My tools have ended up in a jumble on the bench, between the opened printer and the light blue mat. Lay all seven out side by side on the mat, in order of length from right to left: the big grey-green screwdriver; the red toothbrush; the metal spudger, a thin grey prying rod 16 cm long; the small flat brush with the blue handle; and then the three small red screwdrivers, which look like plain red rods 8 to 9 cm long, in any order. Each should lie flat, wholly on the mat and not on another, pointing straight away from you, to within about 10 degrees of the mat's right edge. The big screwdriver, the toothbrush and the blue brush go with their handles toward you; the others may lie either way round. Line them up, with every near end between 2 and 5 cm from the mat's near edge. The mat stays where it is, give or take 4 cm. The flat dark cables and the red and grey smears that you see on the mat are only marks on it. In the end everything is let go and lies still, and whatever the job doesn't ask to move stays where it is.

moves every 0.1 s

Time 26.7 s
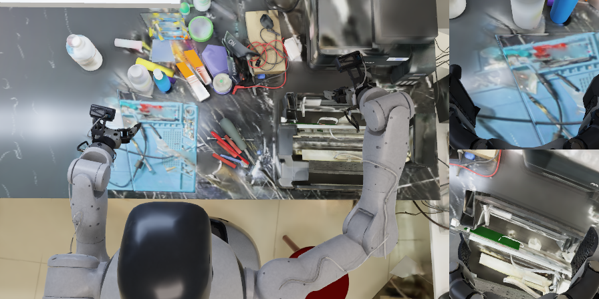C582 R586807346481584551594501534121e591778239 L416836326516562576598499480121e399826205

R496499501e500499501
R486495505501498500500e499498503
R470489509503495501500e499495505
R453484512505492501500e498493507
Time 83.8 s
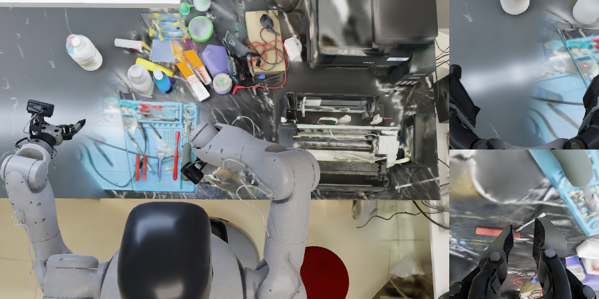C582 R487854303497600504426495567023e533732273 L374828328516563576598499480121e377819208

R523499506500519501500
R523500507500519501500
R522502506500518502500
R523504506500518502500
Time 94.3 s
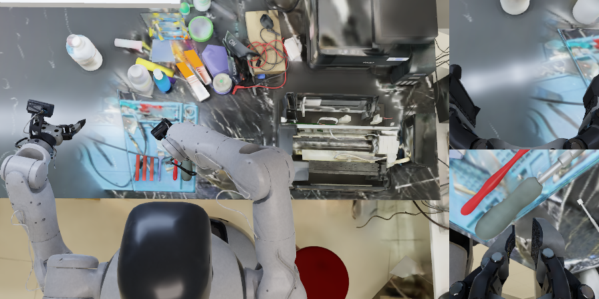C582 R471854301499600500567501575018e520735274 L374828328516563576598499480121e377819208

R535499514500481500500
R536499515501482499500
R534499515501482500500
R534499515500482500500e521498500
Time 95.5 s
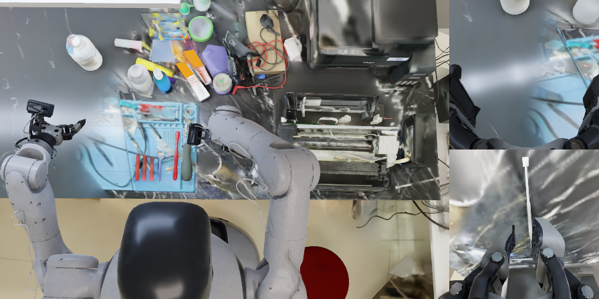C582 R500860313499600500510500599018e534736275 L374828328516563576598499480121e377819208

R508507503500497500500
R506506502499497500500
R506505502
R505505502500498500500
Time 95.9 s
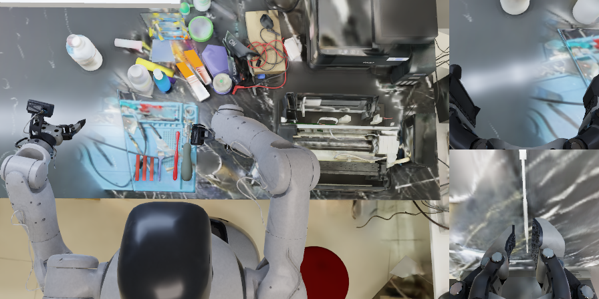C582 R502863314499600500506500600018e534738276 L374828328516563576598499480121e377819208

R505505501
R505505501500498500500
R504503502
R503502501
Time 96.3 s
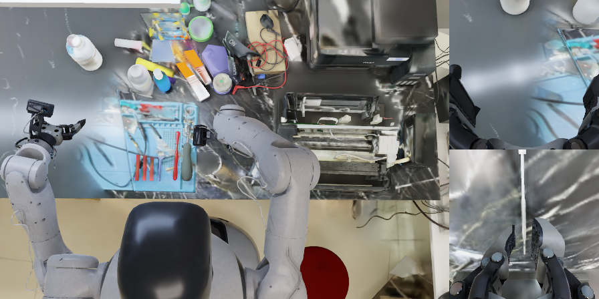C582 R503864315500600500504500600018e534740276 L374828328516563576598499480121e377819208

R501500500
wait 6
R500506500
R501513500
R500513500
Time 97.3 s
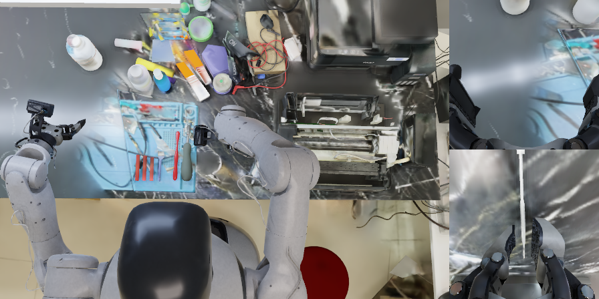C582 R504867315499600500504500600018e534741276 L374828328516563576598499480121e377819208

R500510500
R499505501500499500481
R500502500500499500481
R499501499500499500493
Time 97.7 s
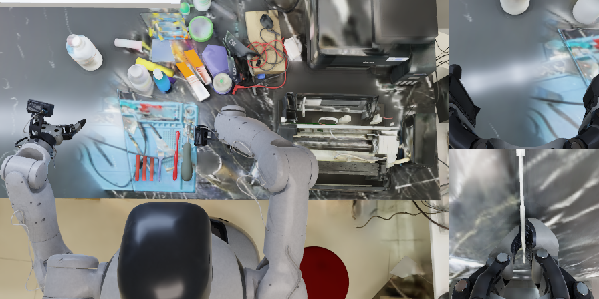C582 R504869315499600500504500600004e534743277 L374828328516563576598499480121e377819208

hold
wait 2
R500492500
R500484500
R500472502
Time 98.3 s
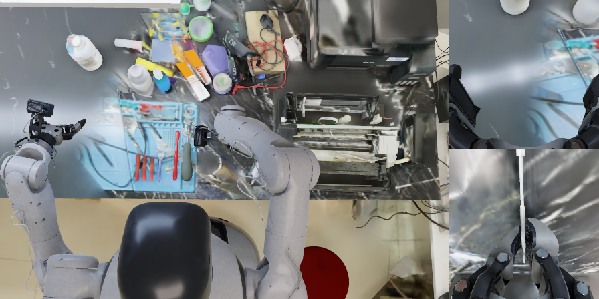C582 R504865314500600499503501600004e534740276 L374828328516563576598499480121e377819208

R500466502
R500477503
R500492502
hold
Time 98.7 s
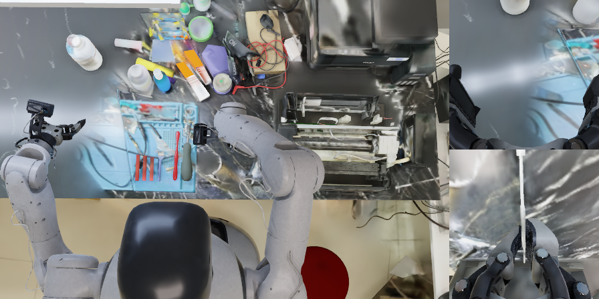C582 R504858315500600500503500600004e535734274 L374828328516563576598499480121e377819208

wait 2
R491498498500508500496
R483498495500515500496
R477498493500516500496
R475498492500517500496
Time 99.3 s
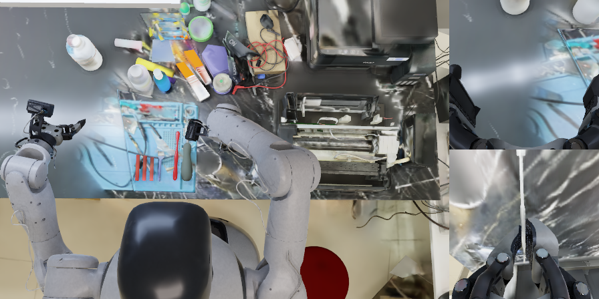C582 R497857313499600500525500597004e533734274 L374828328516563576598499480121e377819208

R474499491500518500496
R475499491500518500496
R475499491500517500496
R474499491500517500496
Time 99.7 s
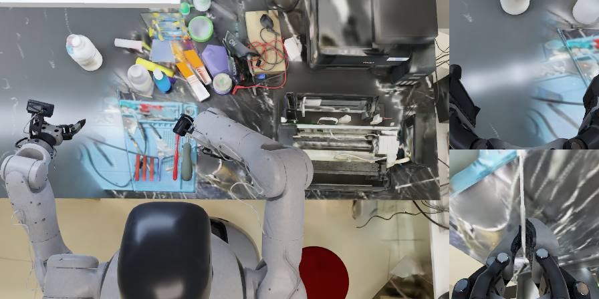C582 R488856310500600500551500586004e529735275 L374828328516563576598499480121e377819208

R474499491499518500496
R475499492499518500496
R475499492500518500496
R474499491500518500496
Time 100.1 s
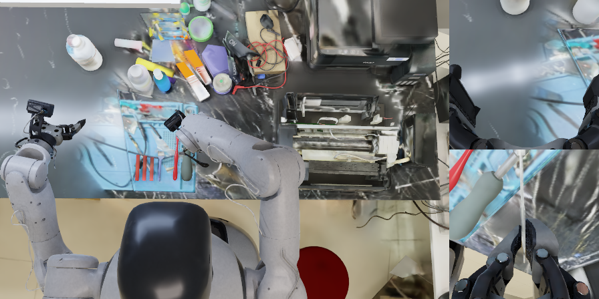C582 R478855307500600500574500568004e525738275 L374828328516563576598499480121e377819208

R473499491500518500496
R473499492500518501496e495511503
R474499492500518501496e496513503
R474499492500518501496
